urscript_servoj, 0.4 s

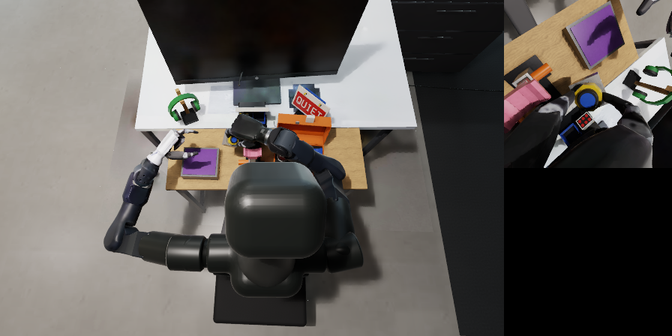R joints -56 -14 34 -19 -39 11 51, 392 100 227, 11 42 -90, 49 76 42, 33, tips 16 92 172, 17 141 186, 0 92 117, -19 97 119, -36 103 117. L joints -11 57 -10 -9 -20 -23 -11, 379 235 235, 6 -98 -21, 85 -6 53, 64, tips -5 81 166, -5 159 176, 10 97 113, 24 100 112, 41 104 109. Camera -16 19 1138, 31 1 -95, 0 -100 -1
servoj([-0.9747, -0.2478, 0.5913, -0.3389, -0.6731, 0.1907, 0.8830]) # right
rq_move(168) # right
set_thumb([0.016, 0.092, 0.172]) # right
set_index([0.017, 0.141, 0.186]) # right
set_middle([0.000, 0.092, 0.117]) # right
set_ring([-0.019, 0.097, 0.119]) # right
set_little([-0.036, 0.103, 0.117]) # right
servoj([-0.1890, 0.9889, -0.1673, -0.1559, -0.3505, -0.3976, -0.1884]) # left
rq_move(85) # left
set_thumb([-0.005, 0.081, 0.166]) # left
set_index([-0.005, 0.159, 0.176]) # left
set_middle([0.010, 0.097, 0.113]) # left
set_ring([0.024, 0.100, 0.112]) # left
set_little([0.041, 0.104, 0.109]) # left

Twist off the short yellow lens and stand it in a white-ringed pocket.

servoj([-0.8684, -0.2299, 0.5294, -0.5102, -0.7194, 0.1590, 0.8208]) # right
rq_move(255) # right
servoj([-0.2915, 0.9022, -0.1789, -0.0988, -0.4641, -0.3602, -0.3992]) # left
rq_move(70) # left
set_thumb([-0.005, 0.082, 0.166]) # left
set_index([-0.005, 0.159, 0.177]) # left
